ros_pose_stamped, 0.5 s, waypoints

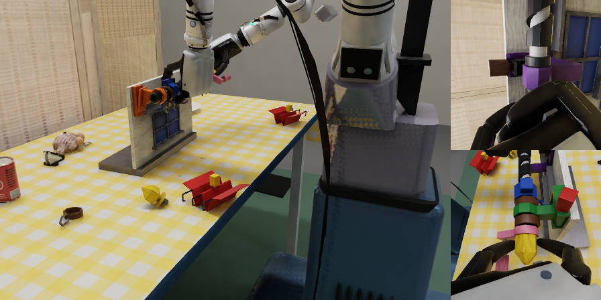R 432 -159 194, -7 71 -70, 100 1 -9, 26, tips -7 76 133, -6 125 140, -14 89 85, -32 88 81, -51 93 79. L 450 65 198, 94 2 -35, -35 -1 -94, 14, tips 13 77 132, 15 116 138, 20 86 84, 37 87 77, 55 94 72. Camera -49 878 391, 36 -86 -35, -92 -39 0
right_pose: {position: {x: 0.4323, y: -0.1590, z: 0.1936}, orientation: {x: -0.659, y: -0.644, z: -0.243, w: 0.303}}
right_gripper: {position: 0.0256}
right_thumb: {thumb_x: -0.0075, thumb_y: 0.0763, thumb_z: 0.1326}
right_index: {index_x: -0.0055, index_y: 0.1251, index_z: 0.1397}
right_middle: {middle_x: -0.0139, middle_y: 0.0886, middle_z: 0.0855}
right_ring: {ring_x: -0.0319, ring_y: 0.0880, ring_z: 0.0811}
right_little: {little_x: -0.0511, little_y: 0.0935, little_z: 0.0788}
left_pose: {position: {x: 0.4501, y: 0.0649, z: 0.1981}, orientation: {x: -0.588, y: 0.572, z: -0.399, w: 0.409}}
left_gripper: {position: 0.0143}
left_thumb: {thumb_x: 0.0133, thumb_y: 0.0765, thumb_z: 0.1317}
left_index: {index_x: 0.0154, index_y: 0.1155, index_z: 0.1378}
left_middle: {middle_x: 0.0202, middle_y: 0.0861, middle_z: 0.0838}
left_ring: {ring_x: 0.0374, ring_y: 0.0874, ring_z: 0.0773}
left_little: {little_x: 0.0555, little_y: 0.0941, little_z: 0.0725}

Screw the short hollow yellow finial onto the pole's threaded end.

right_pose: {position: {x: 0.4324, y: -0.1592, z: 0.1936}, orientation: {x: -0.659, y: -0.644, z: -0.243, w: 0.303}}
right_gripper: {position: 0.0000}
right_thumb: {thumb_x: -0.0074, thumb_y: 0.0761, thumb_z: 0.1327}
right_middle: {middle_x: -0.0139, middle_y: 0.0886, middle_z: 0.0854}
right_little: {little_x: -0.0511, little_y: 0.0935, little_z: 0.0787}
left_pose: {position: {x: 0.4433, y: 0.0642, z: 0.2042}, orientation: {x: -0.585, y: 0.572, z: -0.401, w: 0.412}}
left_gripper: {position: 0.0415}
left_thumb: {thumb_x: 0.0137, thumb_y: 0.0675, thumb_z: 0.1341}
left_index: {index_x: 0.0155, index_y: 0.1241, index_z: 0.1409}
